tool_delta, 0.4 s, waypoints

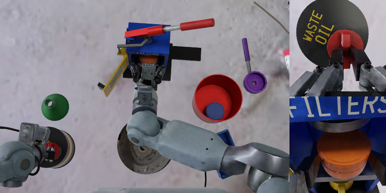R 14 1178 373, 7 46 89, 100 0 -7, 67. L -304 1161 54, 2 99 13, 99 -1 -14, 12. Camera 1329, 0 98 19, 100 0 0

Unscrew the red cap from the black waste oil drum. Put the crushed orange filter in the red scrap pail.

R475497445501500501459 L498499500510500429488
